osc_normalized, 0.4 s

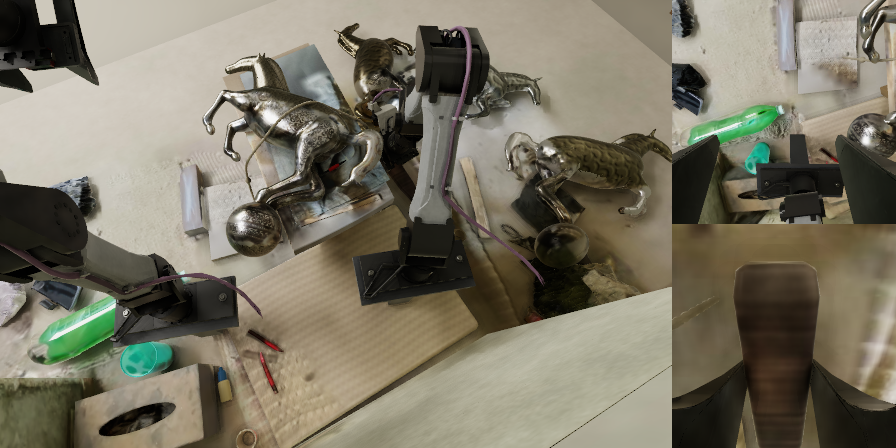R 348 -293 58, 32 13 -94, 33 -94 -2, 45. L 278 276 551, 47 2 -88, 0 -100 -2, 87. Camera -165 -44 946, 37 -6 -93, -16 -99 0

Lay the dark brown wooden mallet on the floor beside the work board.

[0.209, 0.151, -0.028, -0.001, 0.010, 0.074, 1.00, 0.000, 0.000, 0.000, 0.000, 0.000, 0.000, -1.00]
